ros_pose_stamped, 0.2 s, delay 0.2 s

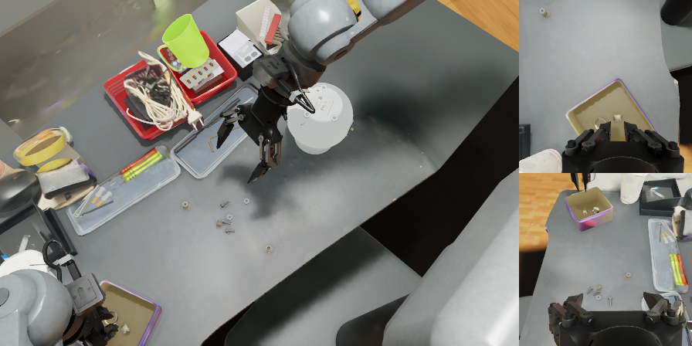R 429 10 171, 8 56 -82, 99 -14 1, 89. L 401 353 108, -2 -10 -99, -96 26 0, 21. Camera 169 229 973, 25 -27 -93, -74 -67 0
right_pose: {position: {x: 0.4289, y: 0.0095, z: 0.1712}, orientation: {x: -0.719, y: -0.628, z: -0.227, w: 0.194}}
right_gripper: {position: 0.0894}
left_pose: {position: {x: 0.4011, y: 0.3529, z: 0.1077}, orientation: {x: 0.606, y: -0.793, z: 0.033, w: 0.040}}
left_gripper: {position: 0.0213}

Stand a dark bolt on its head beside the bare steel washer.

right_pose: {position: {x: 0.4289, y: 0.0192, z: 0.1071}, orientation: {x: -0.719, y: -0.626, z: -0.227, w: 0.198}}
right_gripper: {position: 0.0188}
left_pose: {position: {x: 0.4013, y: 0.3526, z: 0.1077}, orientation: {x: 0.607, y: -0.793, z: 0.033, w: 0.041}}
left_gripper: {position: 0.0211}
